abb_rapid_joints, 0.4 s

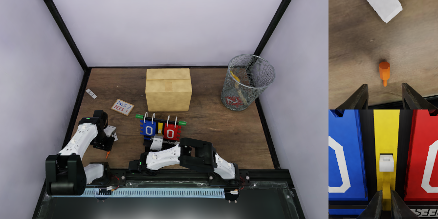R joints 86 127 81 -59 70 106, 183 40 80, 93 -16 -32, -18 -98 -1, 8. L joints -1 68 37 -63 -1 16, 142 313 54, -8 1 -100, -25 -97 0, 35. Camera -172 3 959, 52 1 -86, 0 -100 -1
T_ROB_R: MoveAbsJ [86.0,126.7,81.3,-59.0,70.3,106.5], vmax, fine, tool0;
T_ROB_R: g_MoveTo 8.5;
T_ROB_L: MoveAbsJ [-0.9,68.5,37.1,-63.2,-1.2,15.5], vmax, fine, tool0;
T_ROB_L: g_MoveTo 34.9;

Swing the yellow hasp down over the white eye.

T_ROB_R: MoveAbsJ [86.0,127.7,81.4,-58.8,71.8,107.4], vmax, fine, tool0;
T_ROB_R: g_MoveTo 27.9;
T_ROB_L: g_MoveTo 34.6;
